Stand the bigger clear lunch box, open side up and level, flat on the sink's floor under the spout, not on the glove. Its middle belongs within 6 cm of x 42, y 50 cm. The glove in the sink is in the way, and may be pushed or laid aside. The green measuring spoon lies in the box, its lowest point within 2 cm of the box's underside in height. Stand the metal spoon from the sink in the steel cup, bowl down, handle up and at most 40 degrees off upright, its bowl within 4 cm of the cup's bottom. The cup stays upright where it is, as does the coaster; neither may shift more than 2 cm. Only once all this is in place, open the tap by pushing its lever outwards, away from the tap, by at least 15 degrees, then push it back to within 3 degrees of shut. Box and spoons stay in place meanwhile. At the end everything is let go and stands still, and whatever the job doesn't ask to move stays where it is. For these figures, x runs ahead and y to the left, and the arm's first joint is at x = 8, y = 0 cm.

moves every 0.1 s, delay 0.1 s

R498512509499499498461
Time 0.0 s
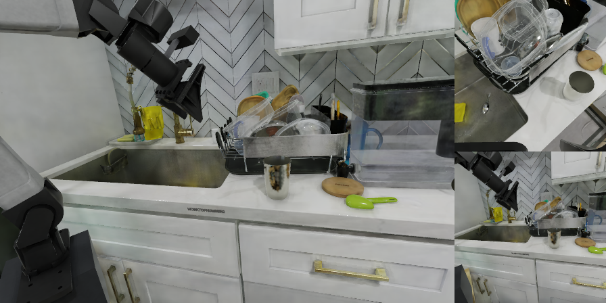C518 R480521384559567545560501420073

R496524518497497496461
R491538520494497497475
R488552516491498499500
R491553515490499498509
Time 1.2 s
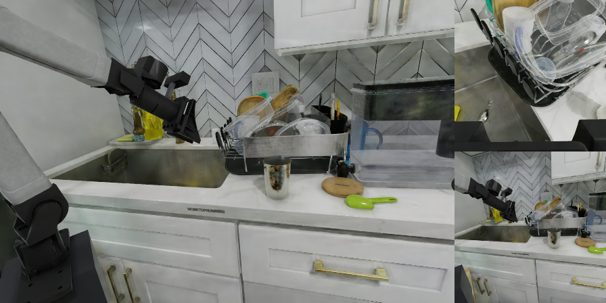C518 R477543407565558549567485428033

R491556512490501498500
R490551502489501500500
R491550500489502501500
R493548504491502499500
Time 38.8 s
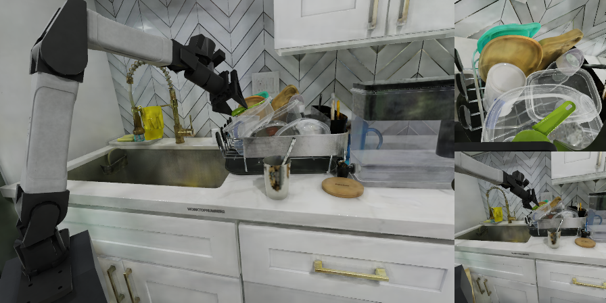C518 R512526430566553554575456451053

R505531493494501503500
R505530493494500503500
R505530493494500503500
R505531493494501504500
R504527494495501504500
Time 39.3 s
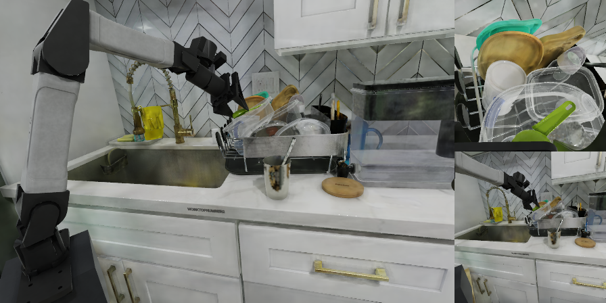C518 R513529430565554553576456452053

R502517496497501502500
R500505498
R500498500
R500496500
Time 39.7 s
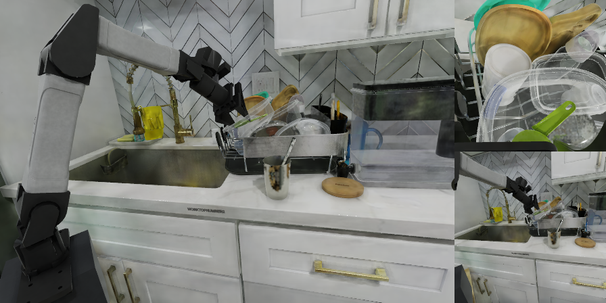C518 R513535428564558550577456453053

R500496500
R500497500
R500497500
R499497500
R499497500
R499498500
R499497500
R499497500
R500497500500500500514
R500497500500500500512
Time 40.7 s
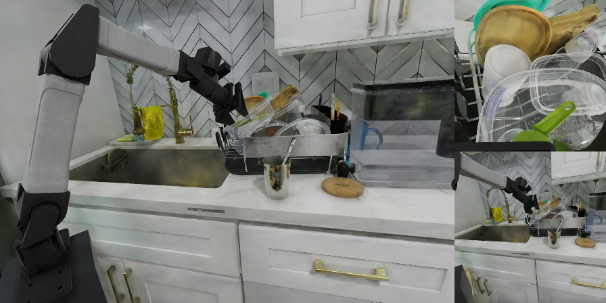C518 R513535428564558551577456453054

R500497500500500500508
R500497500
R489480501
R479463503
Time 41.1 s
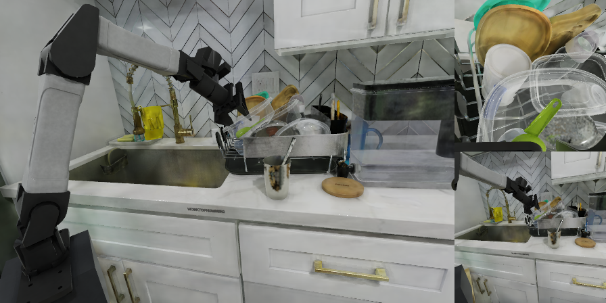C518 R513536428563559550577457453063

R473446508503500498500
R469431516508499496500
R464443522509498498500
R464462523508499502500
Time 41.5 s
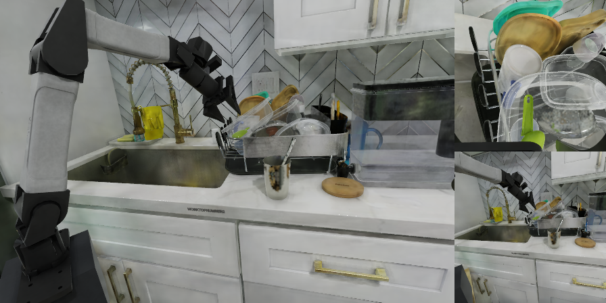C518 R502525430560562551580458457063

R468481521506499504500
R470497522505499505500
R470505523504499506500
R469512524503499507500
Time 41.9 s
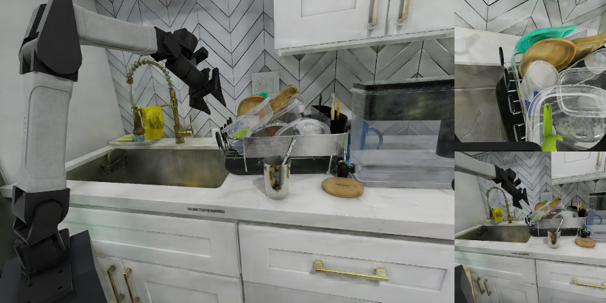C518 R492523435555564554583463459063

R477512517502499506500
R479521516501499506500
R478532517499499506500
R473542519498498507500
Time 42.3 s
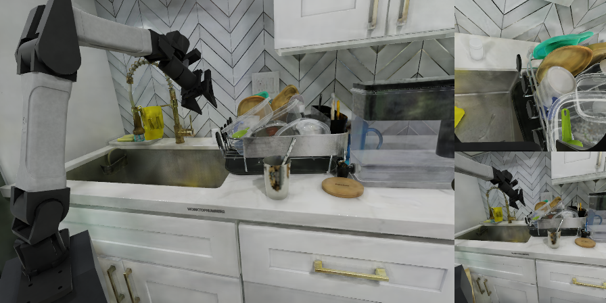C518 R485525441551564558586468459063

R477537516497498507500
R478542515496498507500
R479545516497498507500
R476550518497498507500
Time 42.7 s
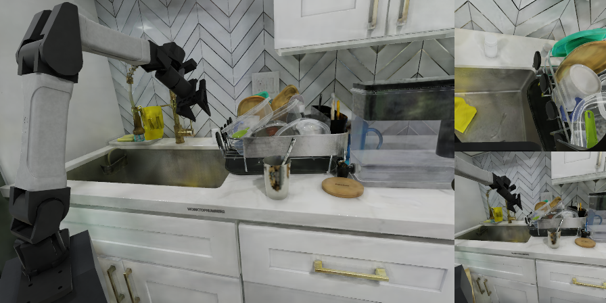C518 R479531446547565559588471462063

R478545514496498507500
R478546513496498507500
R479546515497498506500
R477551517497498506500
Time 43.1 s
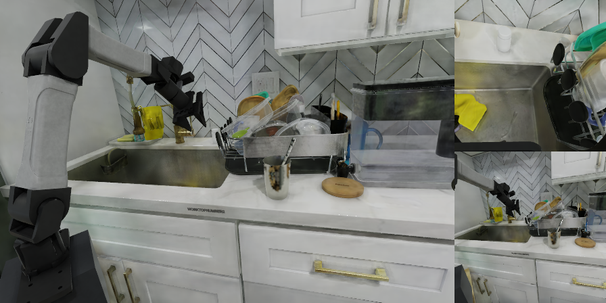C518 R473541450543568560590474464063

R479547512495498506500
R480549510495498507500
R481548512497499507500
R478552514497498507500
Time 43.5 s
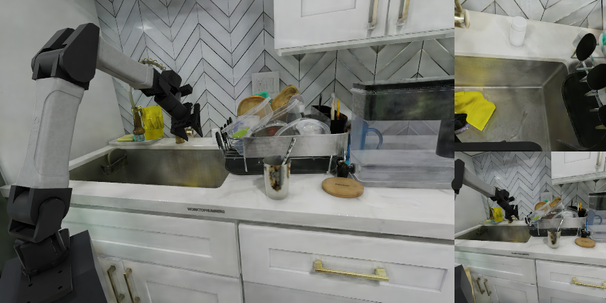C518 R468551455539570560592477467063

R479547510496498506500
R478549509495498507500
R479549511496498506500
R478553514497498507500
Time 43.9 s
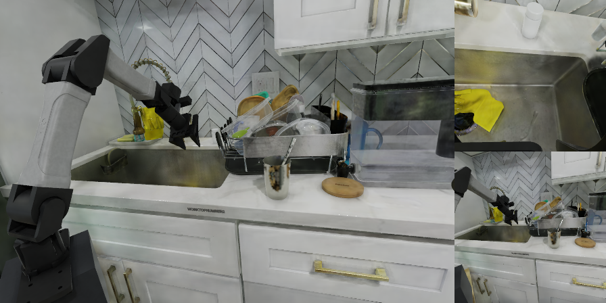C518 R464562459535572560593480469063

R480546510497498506500
R480547509497498506500
R480546511497498506500
R478553512497498507500
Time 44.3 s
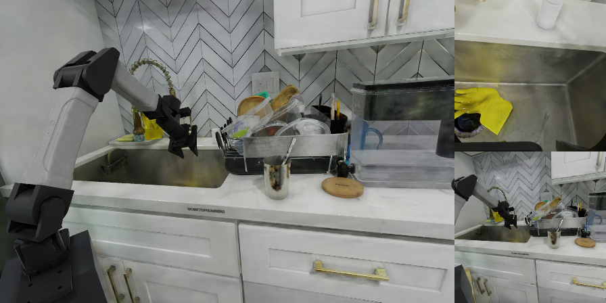C518 R460572463531573561594484471063

R480546509496498506500
R481541512498498506500
R482537518500498505500
R481540523501498505500
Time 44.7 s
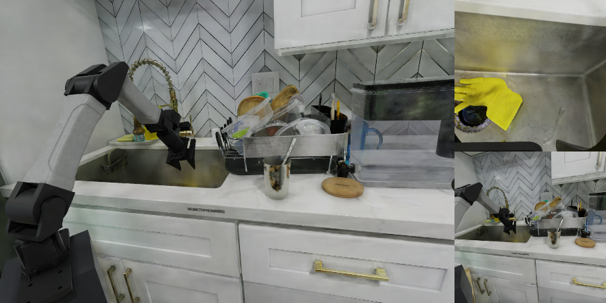C518 R455586464526577558596487474063

R483534518501499505500
R482536516500499505500
R482537519501499505500
R482539522501498505500
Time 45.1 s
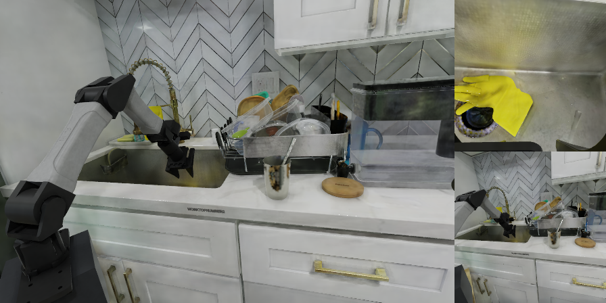C518 R451597468523578558596491475063

R483535516500498505500
R484532513500498505500
R486527514501499504500
R487524516502499504500
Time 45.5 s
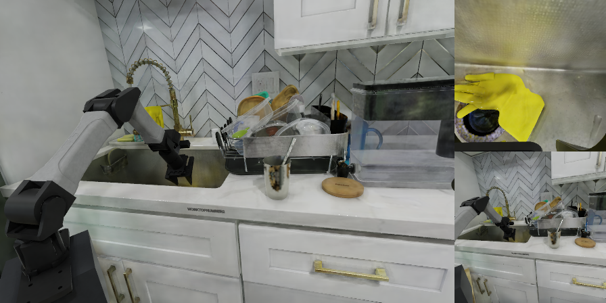C518 R447607472518579558597494477063

R487523513501499504500
R488522511501499503500
R489519509501499503500
R490518509
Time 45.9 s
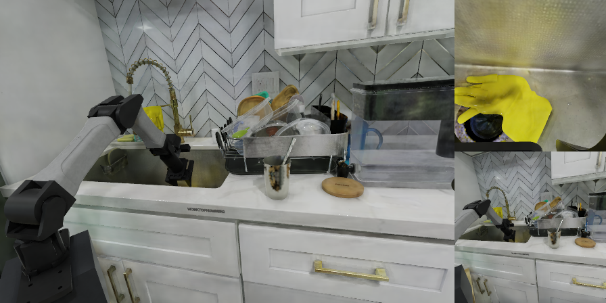C518 R445612474516579559597496478063

R490517509
R490517509
R490517508500499503500
R491515507
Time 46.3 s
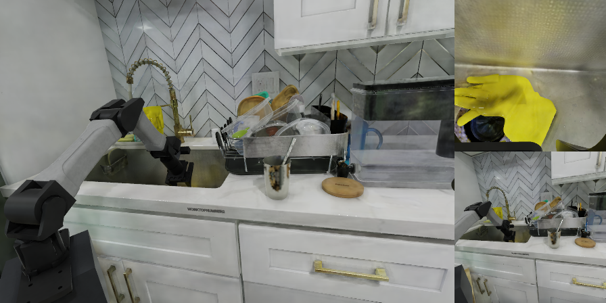C518 R444614476516579559598497478063

R492513505
R493511503
R493511502
R493511502
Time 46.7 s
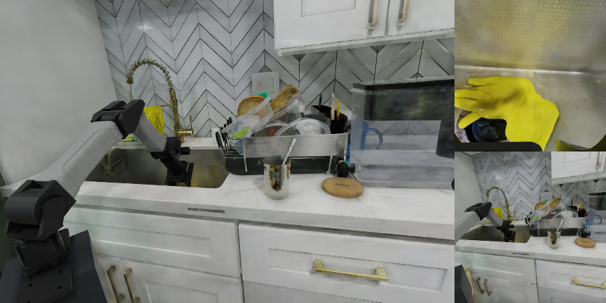C518 R444615477515579560598498479063

R493511502
R494510500
R495507500
R498503501
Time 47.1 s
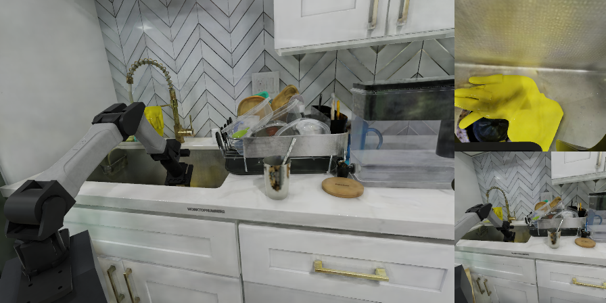C518 R443617477513580559598499479063

hold
R501498501
hold
hold
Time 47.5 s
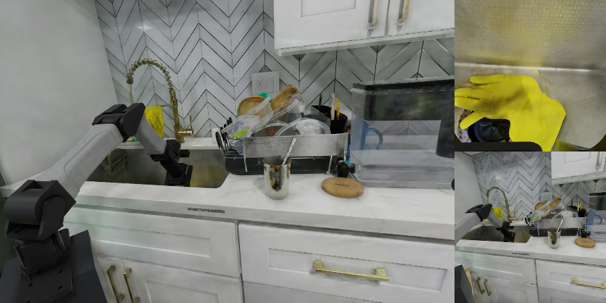C518 R442618477513580559598500479063

hold
R501505505500500499460
R502511511500500499460
R502522518500500499460
R502530520499500500473
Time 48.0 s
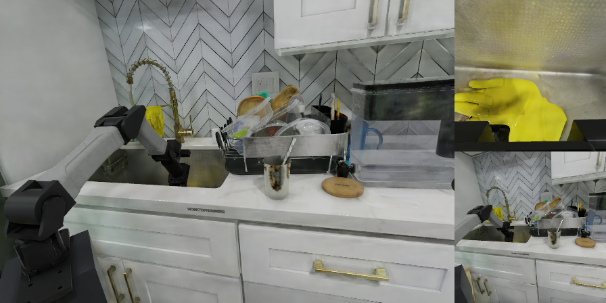C518 R443620481513579560598500479006

R502532515499500500494
R503530510
R503523506
R504519505
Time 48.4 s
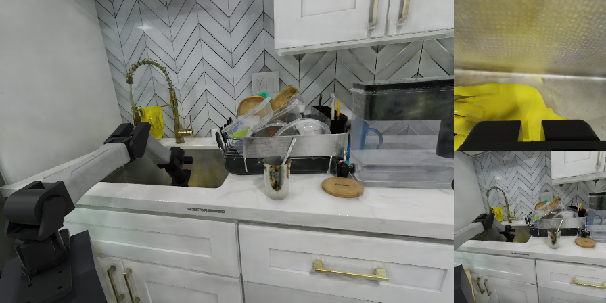C518 R443629485513580559598500479000

R511512501500502499500
R518511495500504499500
R524511489498505500500
R530511487498506500500
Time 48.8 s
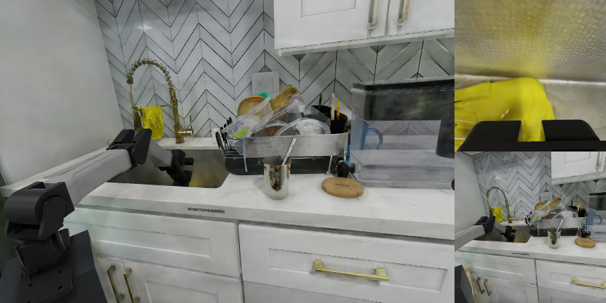C518 R444631487513578561598500479000

R537511484498507500500
R541511483498508500500
R539511483498508500500
R536511484498507499500
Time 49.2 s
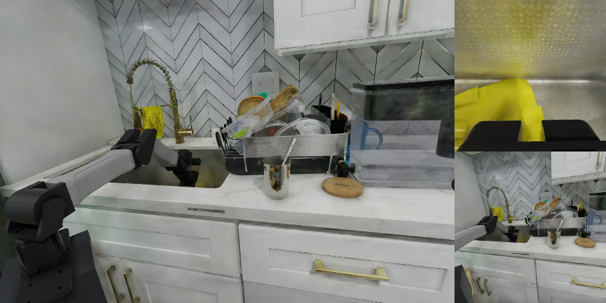C518 R453631485516578560596500473000

R533510485498507499500
R532508486498506499500
R535508486498507499500
R537507485498507499500
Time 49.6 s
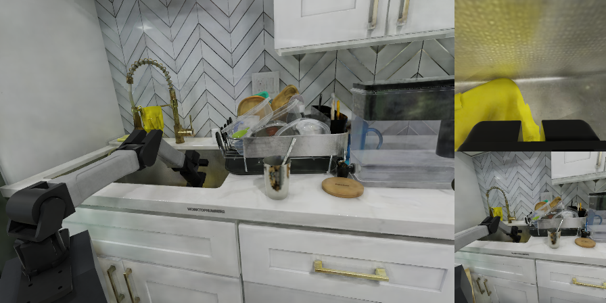C518 R462632483519579559595500468000

R538507484498508499500
R537508484498507499500
R530498486498506499500
R523489488498505499500
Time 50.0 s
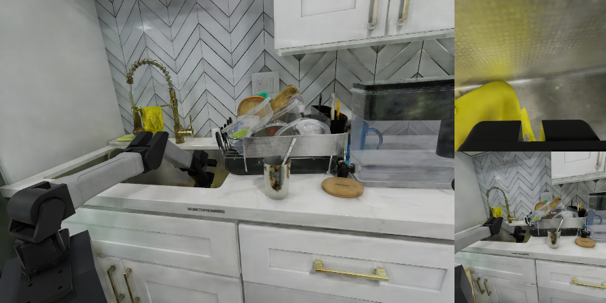C518 R471632480523579557593500462000

R515476490498503499500
R511462491498503499500
R511449494
R514436502502502498500
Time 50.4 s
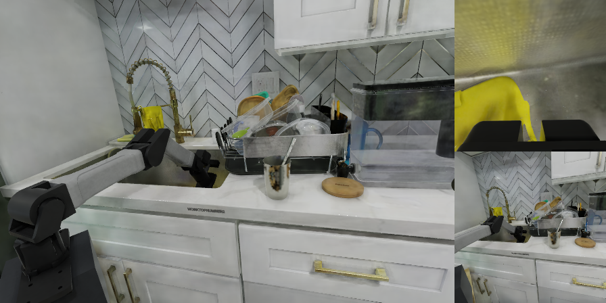C518 R472630475522582553592500461000

R516442507504502497500
R516456507504502497500
R513473501502502497500
R510484497
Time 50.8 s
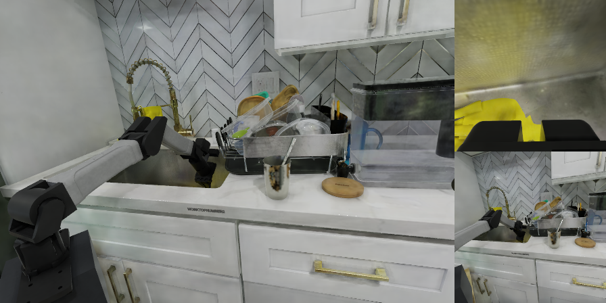C518 R473619478523580555592501461000

R510485497
R510485497
R510484498501502498500
R510484501502502498500
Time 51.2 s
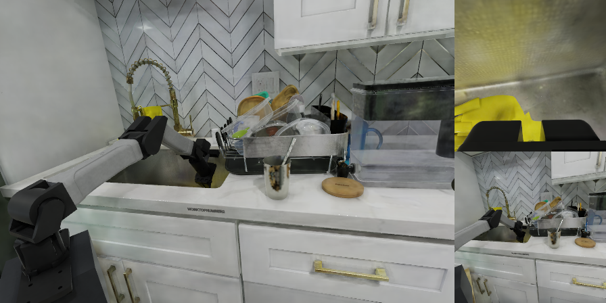C518 R474619476523581554592500460000

R506486503
R502494502
R499501500
R497506499
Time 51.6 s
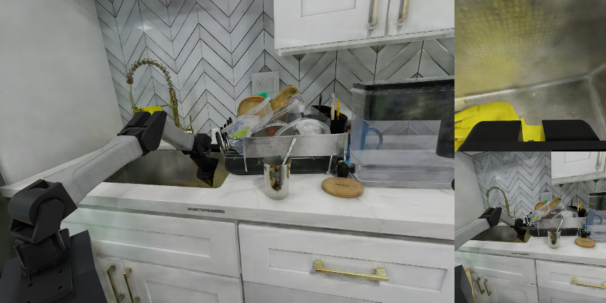C518 R477614477526579555591499458000

R497506499
R497505499
R498505499
R498505499
R498504500
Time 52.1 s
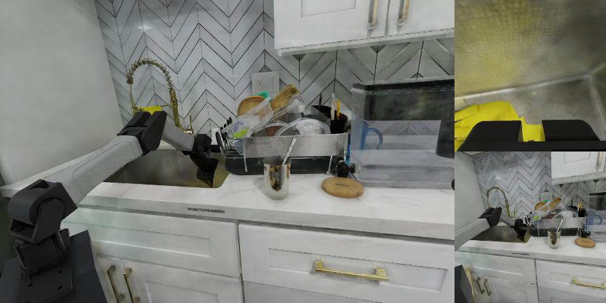C518 R476614477526579555591499458000

R498504500
R499504500
R499504500
R497499498500501499536
R495494496500502498536
R490485490499505496528
R488467493501508493507
R484440495505512489500
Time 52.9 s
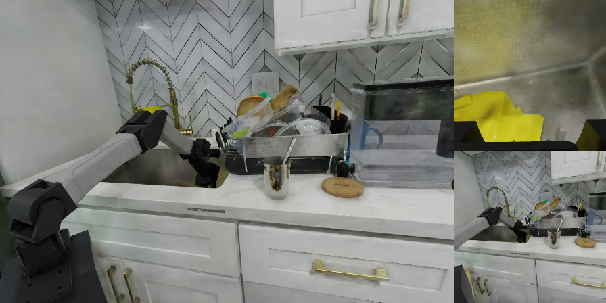C518 R474618471529581550589495455037

R483422494507516487500
R487415487508520489500
R493417482509522491500
R500424475509524494500
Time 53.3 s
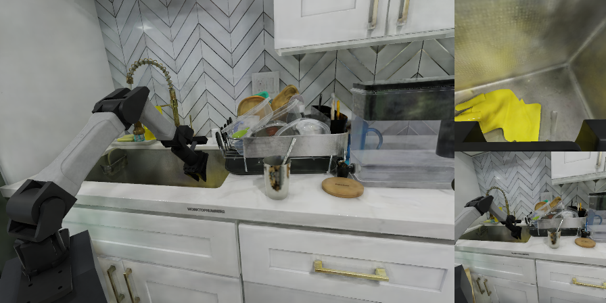C518 R467599468543576549583489445037

R503430470508525496500
R506433467508526499500
R508432467509525501500
R511430468511525503500
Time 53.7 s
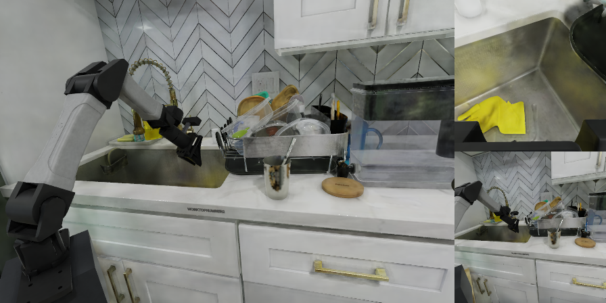C518 R467577458556572541567489427037

R512429468513525504500
R517430466514526506500
R521432463514526508500
R523434465516526508500
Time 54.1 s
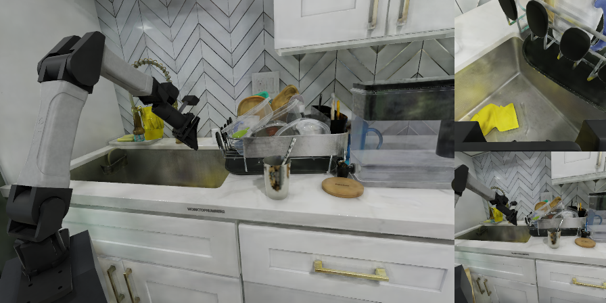C518 R469557446561572532549497413037

R523430471518525508500
R523427475520523507500
R523426476521522507500
R523433475521521507500
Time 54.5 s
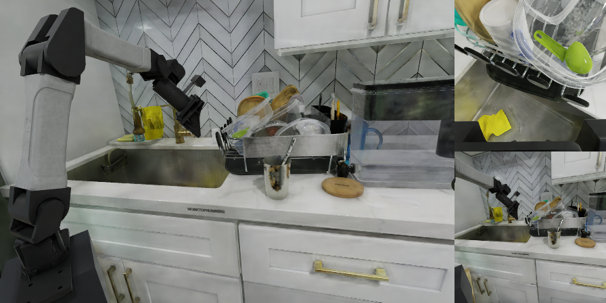C518 R476540432562575522524508403037

R523440473521520507500
R522452474520517507500
R522459475519515506500
R515467483515511504500
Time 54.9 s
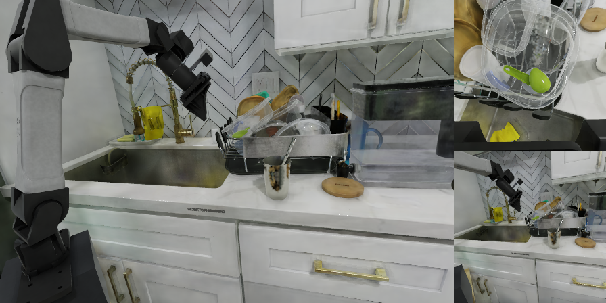C518 R485526421562576520501524403037

R516474483515509503500
R516479484515507503500
R517482481514507502500
R509490485509504503500
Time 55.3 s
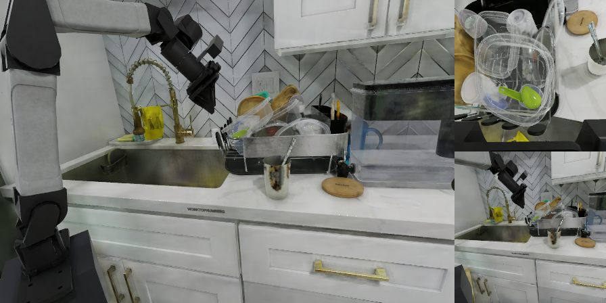C518 R494519413564574522488538408037

R505499491507502503500
R504504494506501502500
R505505491506501502500
R504503490505501501500
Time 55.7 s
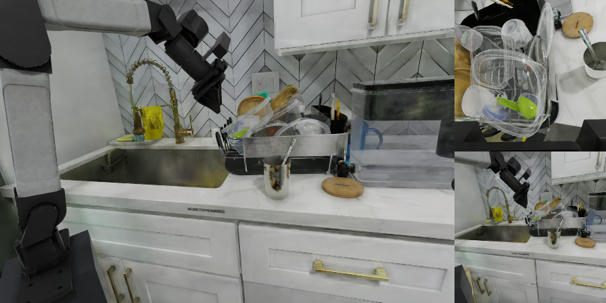C518 R497520411564573524485542410037

R503499492505501501500
R502498494505500501500
R502498494505500501500
R502499493504500501500
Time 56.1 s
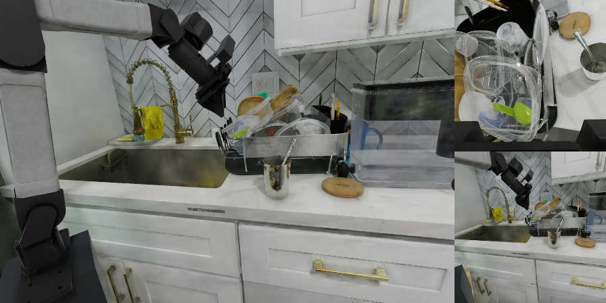C518 R499522409564573525483545412037

R501499493504500501500
R500497496503500500500
R498496497
R497495498
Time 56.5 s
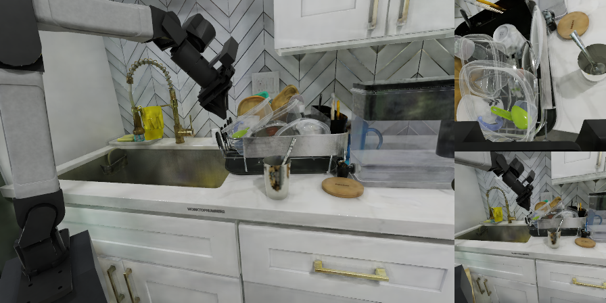C518 R500523407564572525482546413037

R497495498
R497495498
R497495498
R498495498
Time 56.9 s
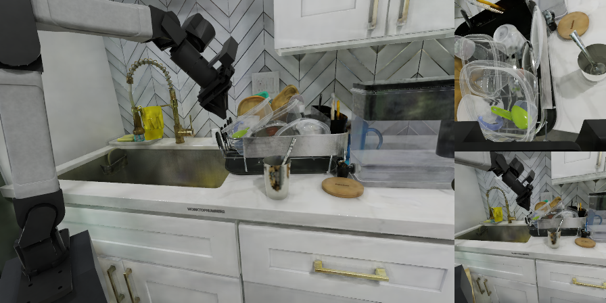C518 R500523407564572526482547413037

R499497499
hold
hold
hold
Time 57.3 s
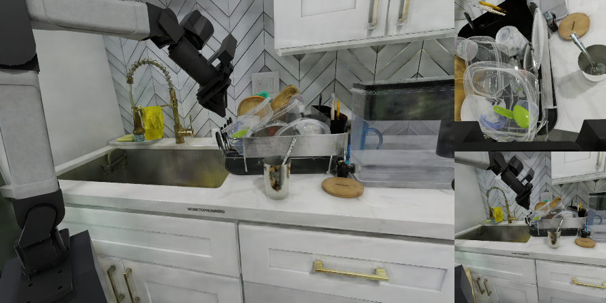C518 R500521407564572527483548414037

R510512503499499501500
R518521505498499502500
R522528507496499503500
R518532507494498504500
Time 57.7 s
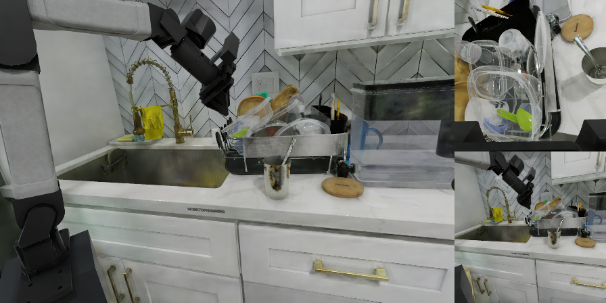C518 R503522407565571528483549415037

R517526509496498502500
R517514510
R516512509
R514513508
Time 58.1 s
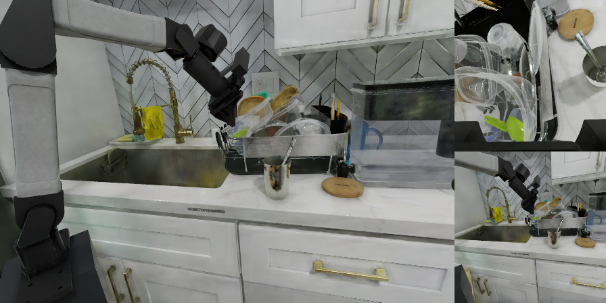C518 R507530408563573526482547413037

R513513508
R512511507
R513510508
R513510508
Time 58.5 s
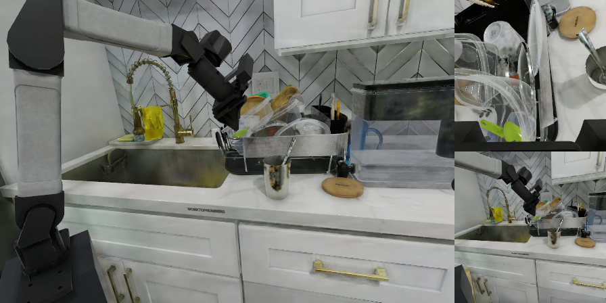C518 R509532409563574526482546413037

R513510508
R511508507
R509505506
R509502506
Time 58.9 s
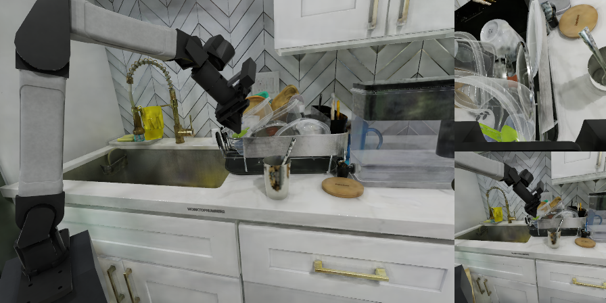C518 R510535410562574526482545413037

R508502506
R508502506
R508502506
R506502504
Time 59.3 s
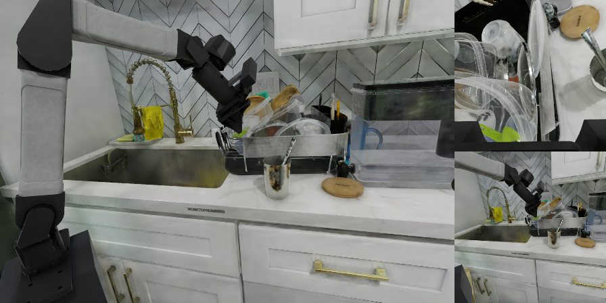C518 R511535410562574526482546413037

R504501502
R502500501
hold
hold
